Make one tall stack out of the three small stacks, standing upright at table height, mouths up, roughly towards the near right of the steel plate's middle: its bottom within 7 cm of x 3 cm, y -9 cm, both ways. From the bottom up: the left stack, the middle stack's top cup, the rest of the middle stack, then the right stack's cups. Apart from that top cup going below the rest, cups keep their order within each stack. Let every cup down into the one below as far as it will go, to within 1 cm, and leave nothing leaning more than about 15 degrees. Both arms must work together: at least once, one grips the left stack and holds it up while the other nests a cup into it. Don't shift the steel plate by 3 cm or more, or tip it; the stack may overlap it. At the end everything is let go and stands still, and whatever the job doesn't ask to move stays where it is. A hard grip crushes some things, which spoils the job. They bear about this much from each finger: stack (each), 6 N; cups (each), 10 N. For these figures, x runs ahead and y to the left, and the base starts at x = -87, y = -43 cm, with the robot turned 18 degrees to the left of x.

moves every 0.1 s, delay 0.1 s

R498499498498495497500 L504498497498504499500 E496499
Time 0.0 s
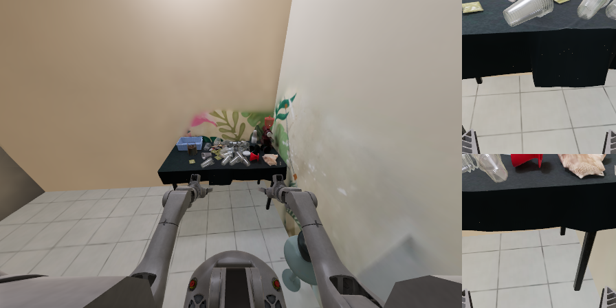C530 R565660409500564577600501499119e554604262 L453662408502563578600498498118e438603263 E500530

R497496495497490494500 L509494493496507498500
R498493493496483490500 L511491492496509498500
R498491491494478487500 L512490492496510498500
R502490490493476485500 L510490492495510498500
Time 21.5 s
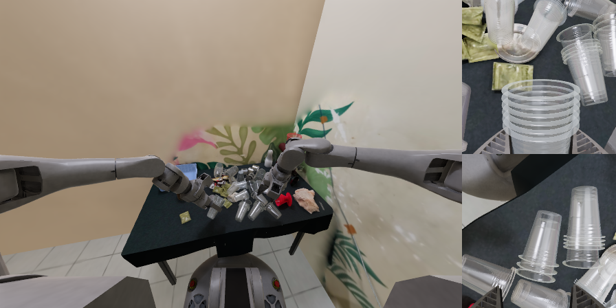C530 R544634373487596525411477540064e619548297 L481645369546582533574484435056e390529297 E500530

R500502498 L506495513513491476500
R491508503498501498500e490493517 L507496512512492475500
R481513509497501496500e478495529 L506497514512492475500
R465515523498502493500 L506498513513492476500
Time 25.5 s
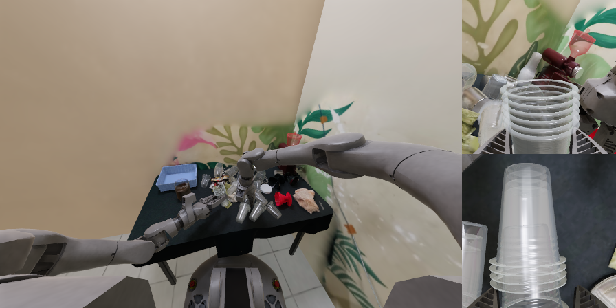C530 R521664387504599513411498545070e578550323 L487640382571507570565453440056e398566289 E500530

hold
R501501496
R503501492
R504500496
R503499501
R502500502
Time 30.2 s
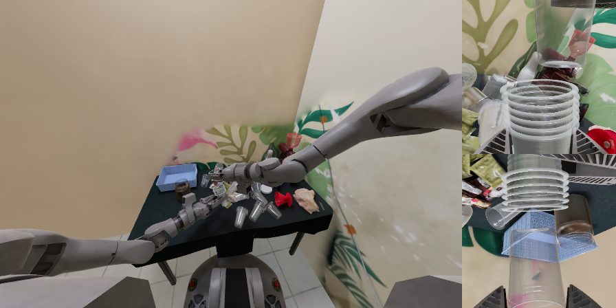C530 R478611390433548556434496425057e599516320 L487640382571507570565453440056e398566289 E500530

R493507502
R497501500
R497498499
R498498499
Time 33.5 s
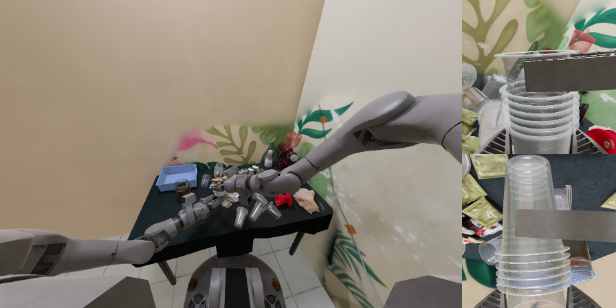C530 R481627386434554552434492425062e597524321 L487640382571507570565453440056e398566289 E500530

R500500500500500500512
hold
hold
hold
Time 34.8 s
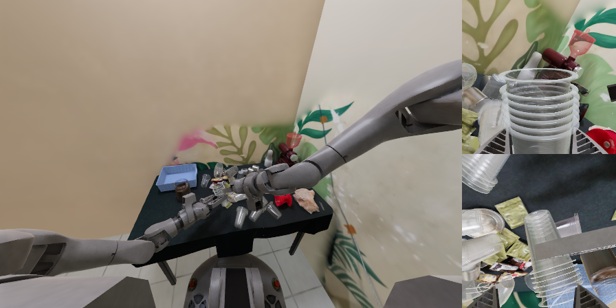C530 R499622374458571556412483456067e604513316 L487640382571507570565453440056e398566289 E500530

R512521483484521496500
R512520485484521496500
R512520488483521496500
R512521489484522496500
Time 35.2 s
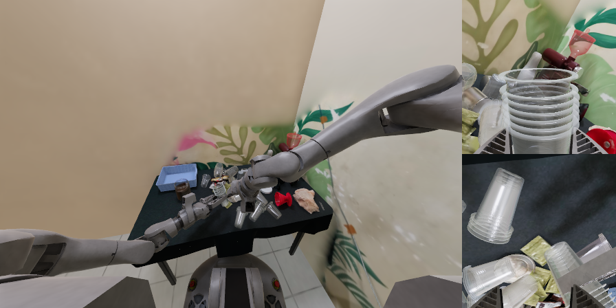C530 R505629369480585548402482491064e597517321 L487640382571507570565453440056e398566289 E500530

R513522488484522496500
R511524489484521496500
R510524492485520497500
R506526495488516497500
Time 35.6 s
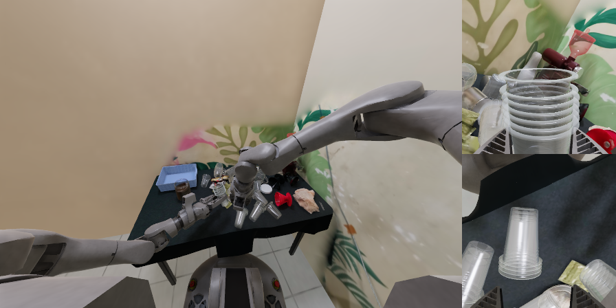C530 R510637366498595531404490525064e589523325 L487640382571507570565453440056e398566289 E500530

R503528497489513498500
R500525497492510499500
R499521498494507499500e484510504
R497512497496503500500e488502503
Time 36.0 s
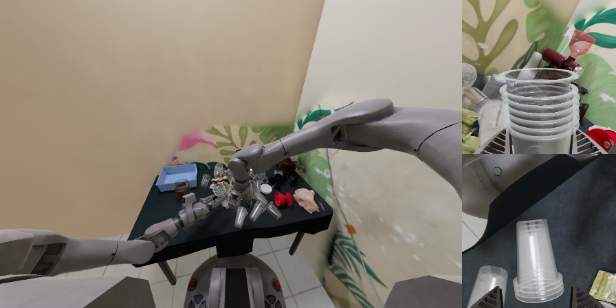C530 R513647366506598518410497544064e583531326 L487640382571507570565453440056e398566289 E500530

R497504500
R497500500
R498500499
R498500498
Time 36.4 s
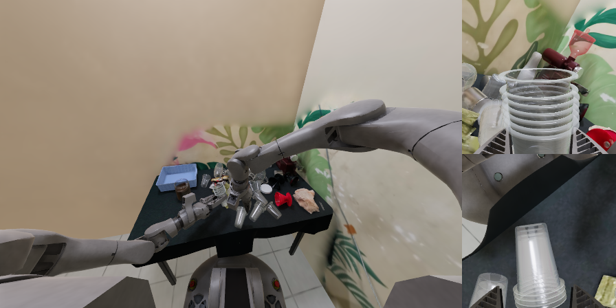C530 R512649366506599515411498545064e581531327 L487640382571507570565453440056e398566289 E500530

R498501498
R498501499
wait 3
R500513498501494499500
R501526496501487499500
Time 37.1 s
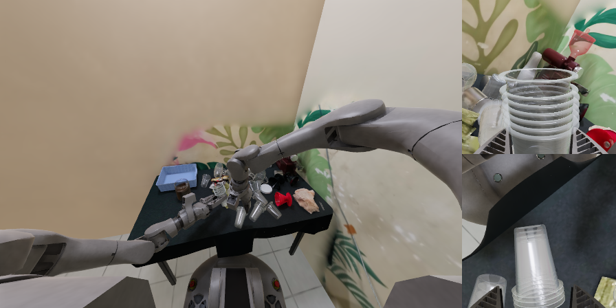C530 R512649366506599516410498544064e581532327 L487640382571507570565453440056e398566289 E500530

R501530497500490500500
R500527501500497500500
R501524503
R501522502
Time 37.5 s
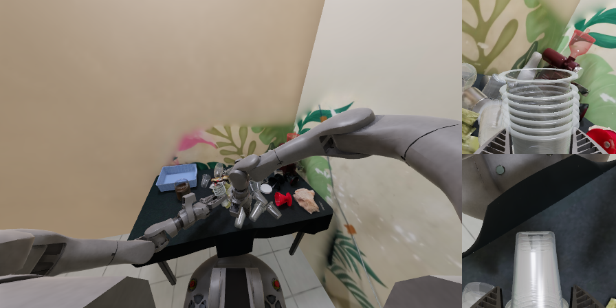C530 R512660366505598517406498535064e580536326 L487640382571507570565453440056e398566289 E500530

R501517501
R501513500
R500507500
R500503500
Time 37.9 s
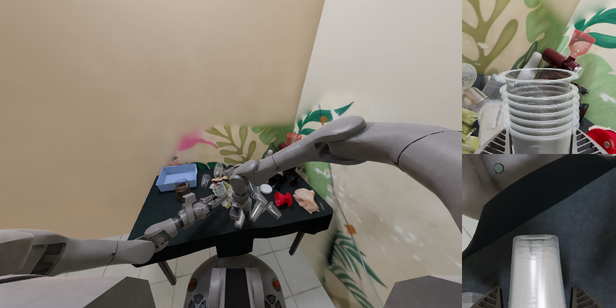C530 R513666366505598517406498535064e578540326 L487640382571507570565453440056e398566289 E500530

hold
hold
R500501501500499500490
R500501501500499500490
hold
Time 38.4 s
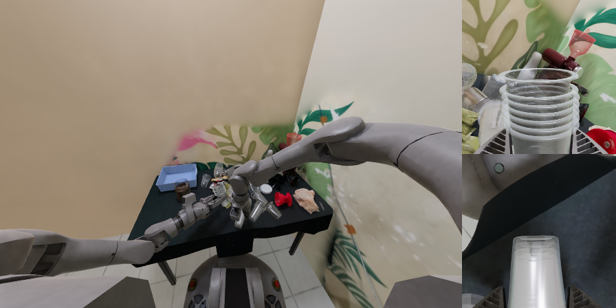C530 R513666366505598517406499534057e578540326 L487640382571507570565453440056e398566289 E500530

hold
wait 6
R500487500502498501500
R500475500504495501500
R499456505508492502500
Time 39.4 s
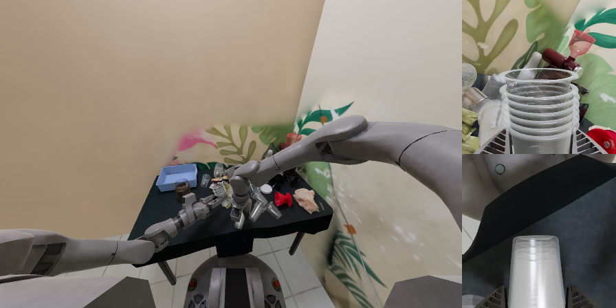C530 R512662365503598519405497530056e581536326 L487640382571507570565453440056e398566289 E500530

R498444507510490503500
R492438512513486505500
R486438517517482505500
R480442519518480505500
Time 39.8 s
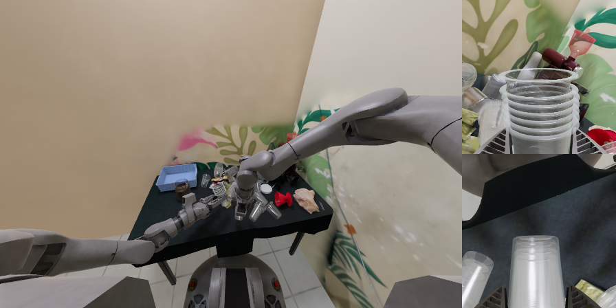C530 R510644366494594532401490511056e589524325 L487640382571507570565453440056e398566289 E500530

R476446520518480506500e522474488
R475449519518479506500e523480487
R477454516518479506500
R476453517518479506500
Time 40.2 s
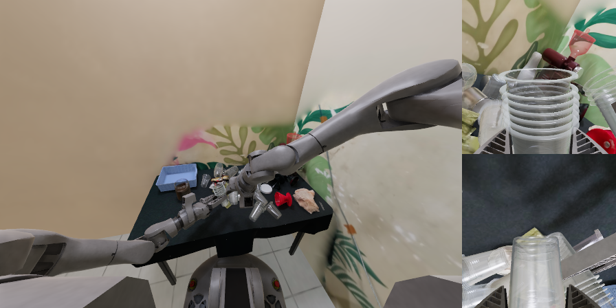C530 R501624373473582551404483477056e598513320 L487640382571507570565453440056e398566289 E500530

R476451517518479506500
R475454519518479505500
R474458520518479505500
R470480526516482505500
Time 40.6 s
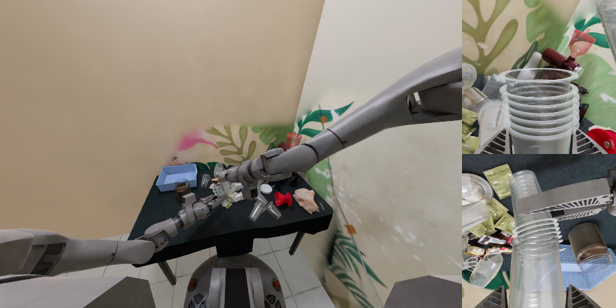C530 R490607379449564557419486443056e604508316 L487640382571507570565453440056e398566289 E500530

R467501531514485504500
R471517525509490503500
R477523519505494502500
R481516513503496502500
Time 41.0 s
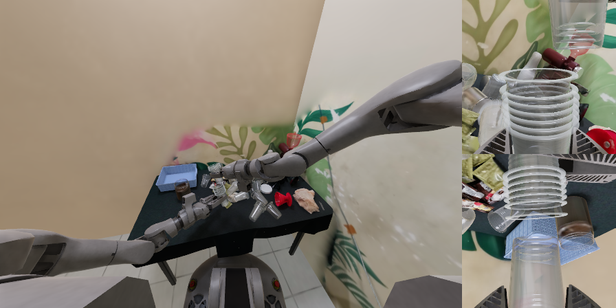C530 R479608390435552556432494427055e600514319 L487640382571507570565453440056e398566289 E500530

R485509509502497502500
R491502505
R495497502
R496494502
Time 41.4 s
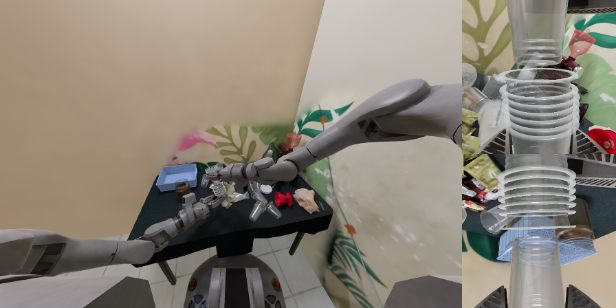C530 R476614392433550554435495424055e597520321 L487640382571507570565453440056e398566289 E500530

R496493502
R496494502
R496494502
R498496502
R499498501
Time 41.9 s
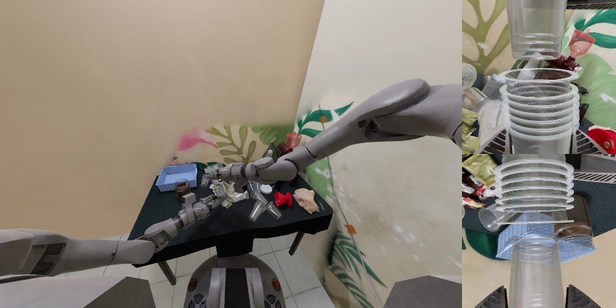C530 R475613392432549554435495424055e596520321 L487640382571507570565453440056e398566289 E500530

hold
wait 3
R503506496502499500500
R507512492503499501500
R512523490
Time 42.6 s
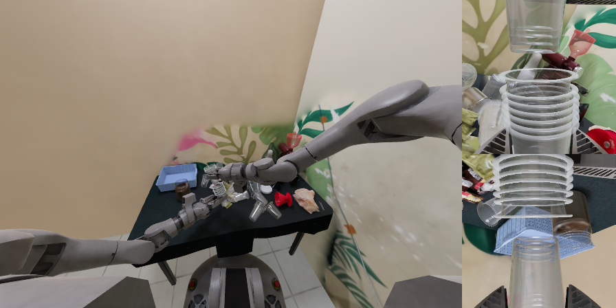C530 R474612392431547555436496423055e597521321 L487640382571507570565453440056e398566289 E500530

R512526490
R511524492
R511522493
R509517495
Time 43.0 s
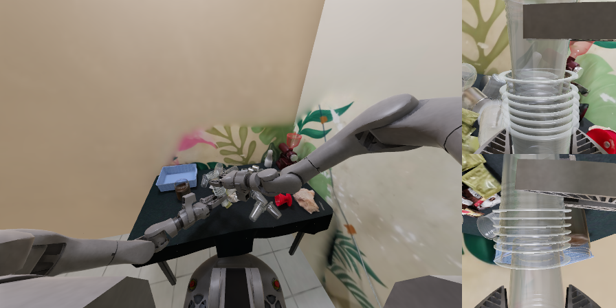C530 R478620388431546555436496423055e598526320 L487640382571507570565453440056e398566289 E500530

R507513497
R505508499
R505506499
R504504500
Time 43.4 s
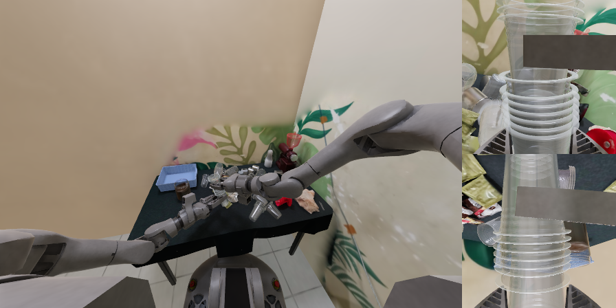C530 R479624387431546555436496423055e599528320 L487640382571507570565453440056e398566289 E500530

R504504500
R504504500
R504503500
R502502500
hold
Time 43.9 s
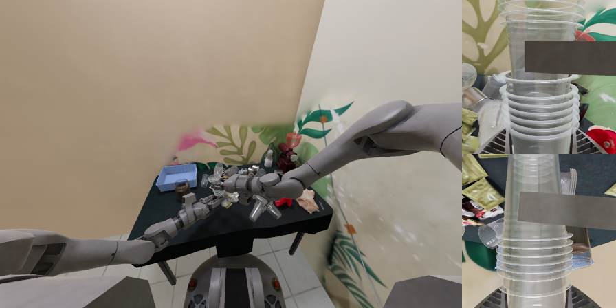C530 R480624387431547555436496423055e599528320 L487640382571507570565453440056e398566289 E500530

hold
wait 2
R500500500500500500525
R500500500500500500525
R500500500500500500513
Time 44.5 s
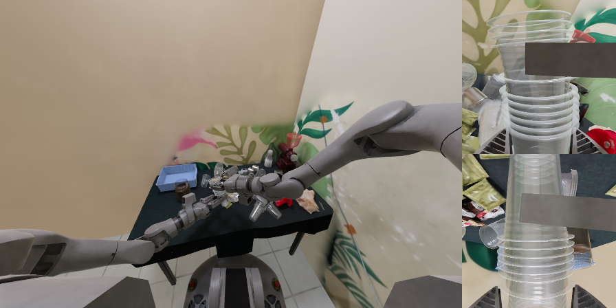C530 R480624387431547555436496423072e599528320 L487640382571507570565453440056e398566289 E500530

hold
hold
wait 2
R509494493499501500500
R518489485498502500500
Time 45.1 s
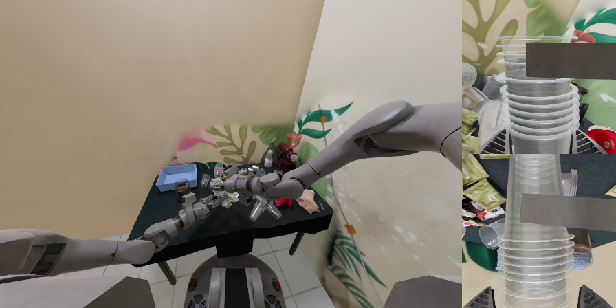C530 R481624386431547555436496424079e600527319 L487640382571507570565453440056e398566289 E500530

R529480480496506500500
R538477476495510500500
R538488483490516499500
R534500492486521499500
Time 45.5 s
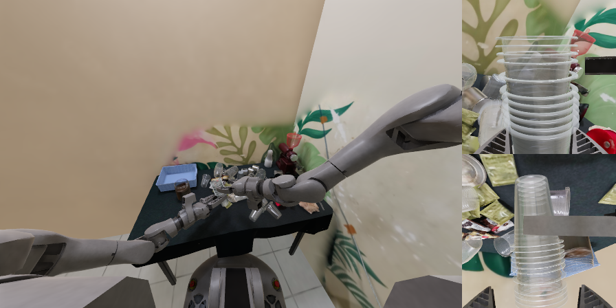C530 R496620377441554560425489435079e608520314 L487640382571507570565453440056e398566289 E500530

R529507495485523499486
R527512495484523499486
R526514495484522499495
R526516494483522498500
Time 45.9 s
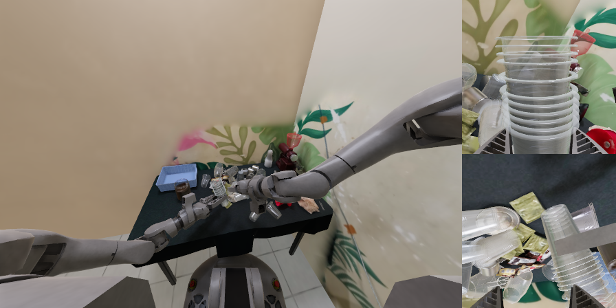C530 R506623376461567563409480464064e610519313 L487640382571507570565453440056e398566289 E500530

R526517494483523498500
R526517494484523499500e494513505
R527517495484523499500e494515505
R528518496484524499500
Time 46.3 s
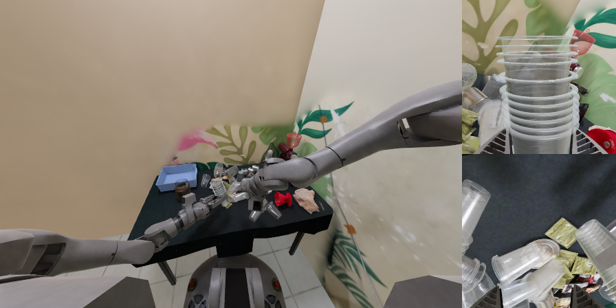C530 R517629374483583554402479502064e607522315 L487640382571507570565453440056e398566289 E500530

R527518496484524499500
R526518497484524499500
R523520499484523499500
R521522499485522499500
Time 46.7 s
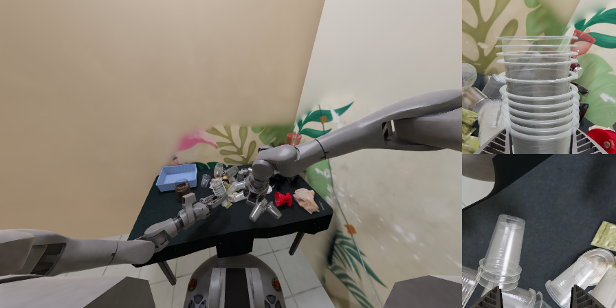C530 R530637373503594533412487545064e602527318 L487640382571507570565453440056e398566289 E500530

R513526499487517499500
R507528501489514499500e478511511
R502523500492510500500e480506510
R499516503496507500500
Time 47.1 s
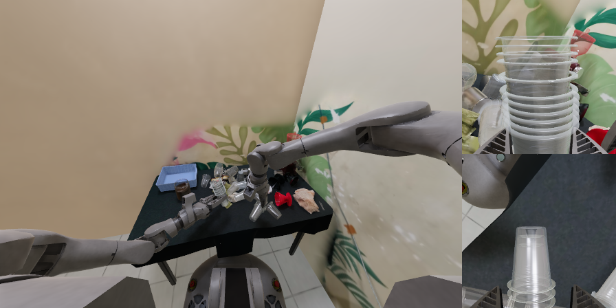C530 R534646374509598517423496564064e596532321 L487640382571507570565453440056e398566289 E500530

R498509501498503500500
R497504499
R497500499
R497500499
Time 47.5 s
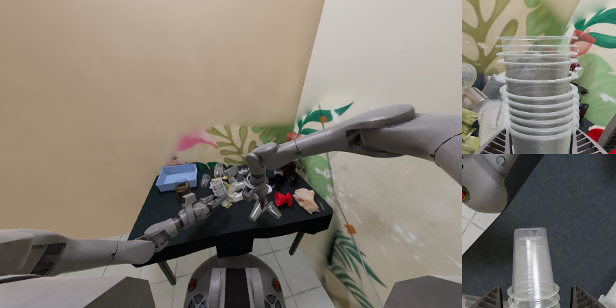C530 R534649374511598514426498567064e593533322 L487640382571507570565453440056e398566289 E500530

R497500499
R497500499
R497499500
R498499500
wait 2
R503512500499498500500
R507524499499496501500
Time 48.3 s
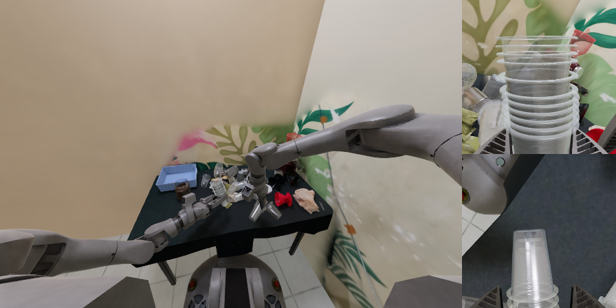C530 R534650374510599514425498566064e593534322 L487640382571507570565453440056e398566289 E500530

R509530500500497500500
R508529501
R505525502
R504522501
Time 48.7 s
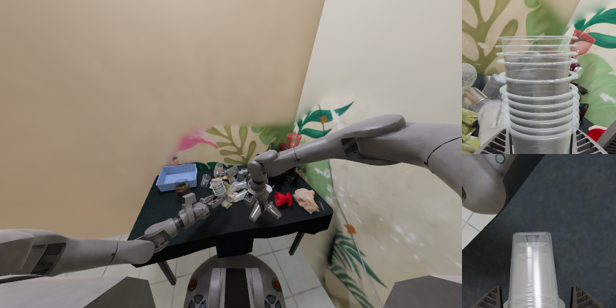C530 R536659375509599514424498565064e593538322 L487640382571507570565453440056e398566289 E500530

R504517501
R504513500
R503508500
R503504500
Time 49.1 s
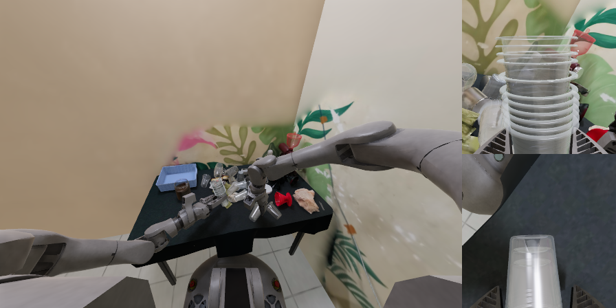C530 R536665375509599514424498565064e591542321 L487640382571507570565453440056e398566289 E500530

R503502501
R503502501
R503502500
R503501500
hold
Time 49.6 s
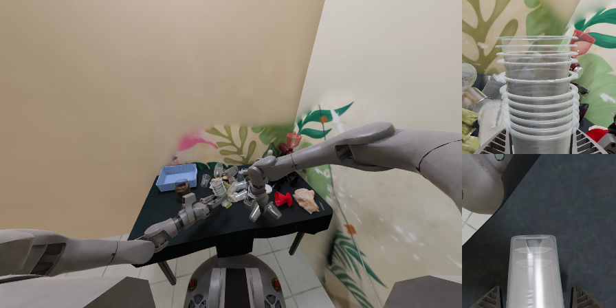C530 R537665375509599514423498564064e591542321 L487640382571507570565453440056e398566289 E500530

hold
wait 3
R500500501500500500490
R500500501500500500490
hold
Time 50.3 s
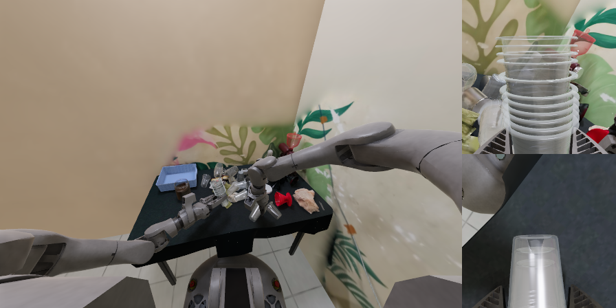C530 R537666375509599514423498564057e592542321 L487640382571507570565453440056e398566289 E500530

hold
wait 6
R500487500502496500500
R499475500504493501500
R499458503507490501500
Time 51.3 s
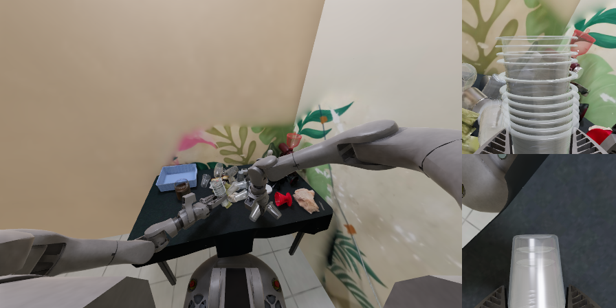C530 R536662374508598516420497559055e595538320 L487640382571507570565453440056e398566289 E500530

R499447505510488501500
R487441509513484502500
R476441511515480502500
R466447512516478502500
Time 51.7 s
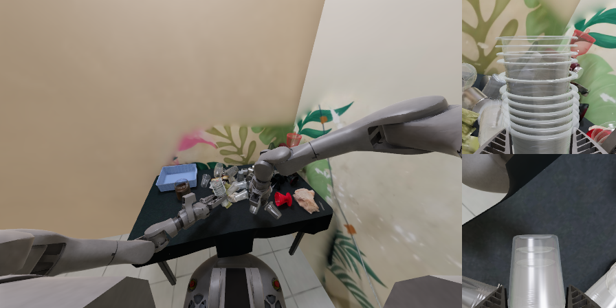C530 R533644375502595531410488541055e602527318 L487640382571507570565453440056e398566289 E500530

R459453511517477503500
R456456509516477503500e506485496
R455457509516477502500
R454457509516477502500
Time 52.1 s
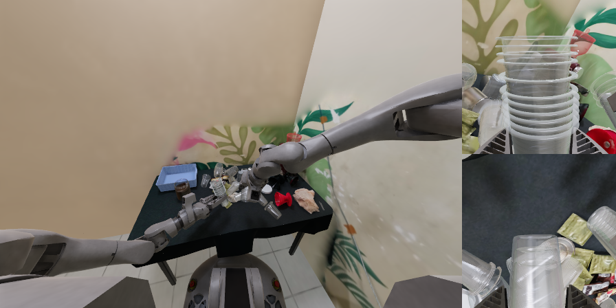C530 R517625379485585550402480505055e605518316 L487640382571507570565453440056e398566289 E500530

R456458508515477502500
R456458509516477502500
R457458509516477502500
R456460508516476501500
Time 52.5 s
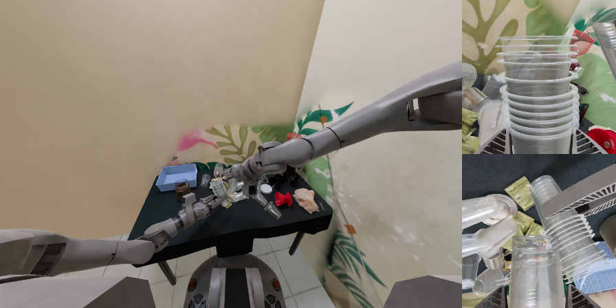C530 R498609382463571560408480467055e606513315 L487640382571507570565453440056e398566289 E500530

R457461510516477501500
R460480516515479501500e495506505
R462497520513481501500e490518510
R470515517509486501500
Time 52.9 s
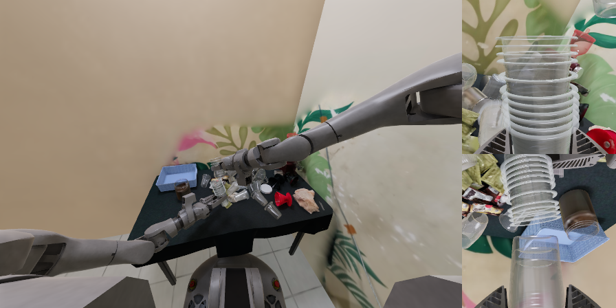C530 R481597388442556559425490435055e604511316 L487640382571507570565453440056e398566289 E500530

R476521516506490501500
R483518512504493502500
R489514508503495501500
R494508503
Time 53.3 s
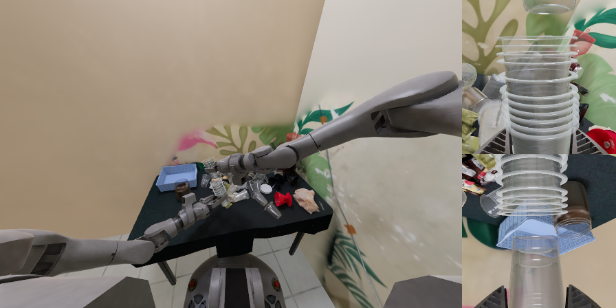C530 R472604394432550554436496423055e599519320 L487640382571507570565453440056e398566289 E500530

R497502501
hold
hold
hold
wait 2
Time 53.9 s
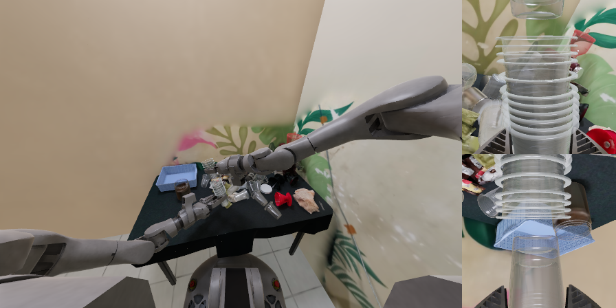C530 R472605394432550554436496423055e598520321 L487640382571507570565453440056e398566289 E500530

hold
hold
R503507498500501501500
R506514496
R510522493
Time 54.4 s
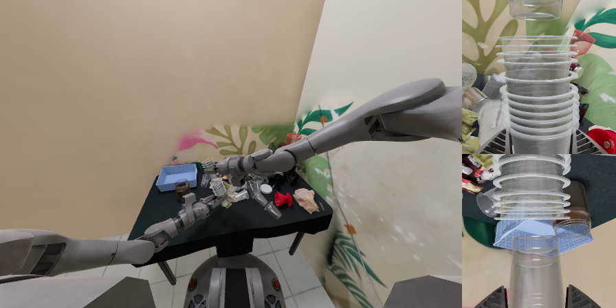C530 R473607394432549554436495423055e599522320 L487640382571507570565453440056e398566289 E500530

R510524492
R509522492
R509519493
R507514496
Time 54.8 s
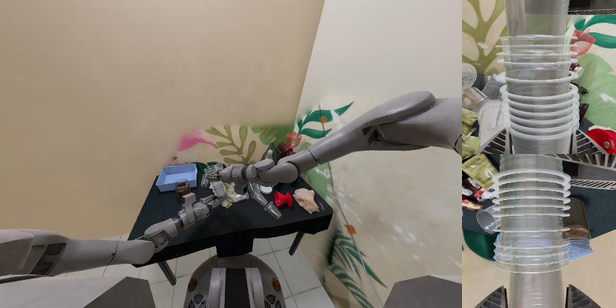C530 R475615391432549554436495423055e600526319 L487640382571507570565453440056e398566289 E500530

R505510498
R503505500
R503502501
R502500501
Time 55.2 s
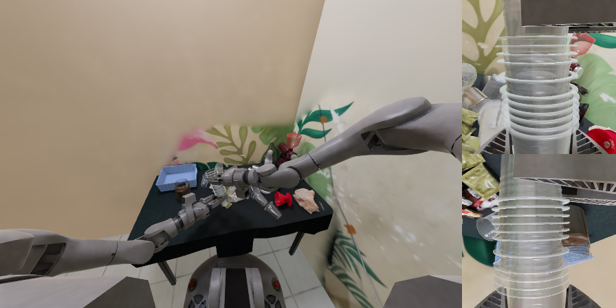C530 R477618389432549554436495423055e601528319 L487640382571507570565453440056e398566289 E500530

R502500501
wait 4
R500500501500500500525
R500500500500500500525
R500500500500500500513
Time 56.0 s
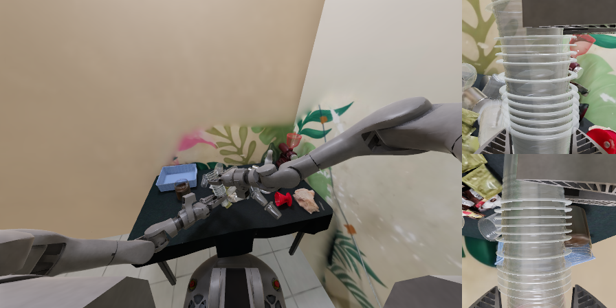C530 R477618390432549554436495424072e601528319 L487640382571507570565453440056e398566289 E500530

hold
hold
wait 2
R508494493500501500500
R517488487499502500500
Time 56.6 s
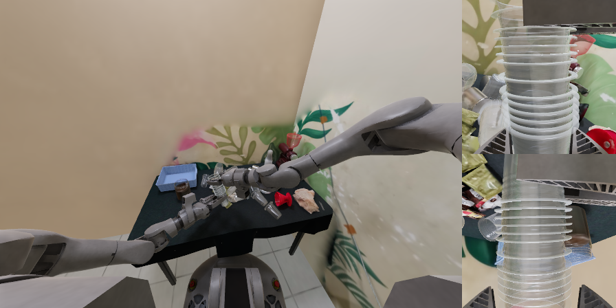C530 R478618389432549554435495424079e602527318 L487640382571507570565453440056e398566289 E500530

R528480481497505501500
R537476477496507500500
R545486484491513500500
R550497494486520500500
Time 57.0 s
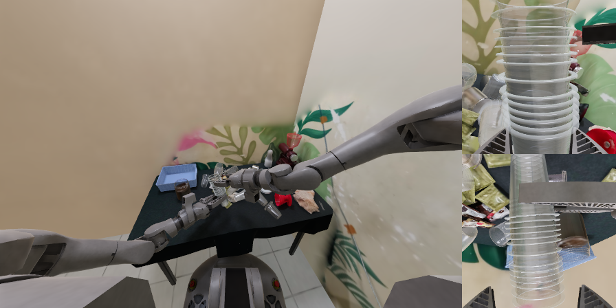C530 R490612380437553557429490430079e611521311 L487640382571507570565453440056e398566289 E500530

R549507498484522500500
R546510499484522500500
R544511500484522501500e511502487
R543510500484522501500e509503488
